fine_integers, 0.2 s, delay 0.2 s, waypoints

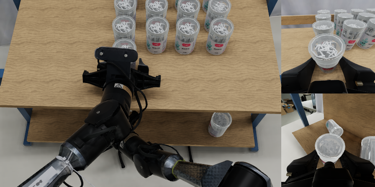R 378 113 91, 65 56 -50, 65 -76 0, 49. L 432 35 307, 86 -10 -50, -12 -99 0, 58. Camera 5 20 989, 45 -2 -89, -5 -100 0
37774,11279,9103,-23044,-8588,-13245,4892,43244,3511,30723,26724,-1568,15332,5833

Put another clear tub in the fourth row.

35993,9737,11264,-23022,-8597,-13249,652,40771,3985,32378,26740,-1488,15333,6046
